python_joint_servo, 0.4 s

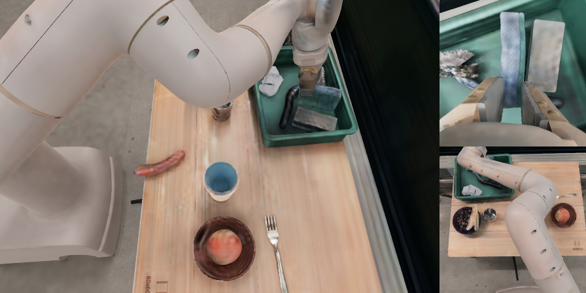R joints 30 60 30 46 -43 74 -103, 800 174 92, 26 -9 -96, -33 -95 0, 19. Camera 502 -329 754, 4 45 -89, 100 -7 0
arm.servo_j([0.516, 1.053, 0.520, 0.805, -0.751, 1.294, -1.803])
arm.gripper.move(0.019)

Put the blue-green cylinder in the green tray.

arm.servo_j([0.521, 1.083, 0.516, 0.801, -0.762, 1.273, -1.795])
arm.gripper.move(0.000)
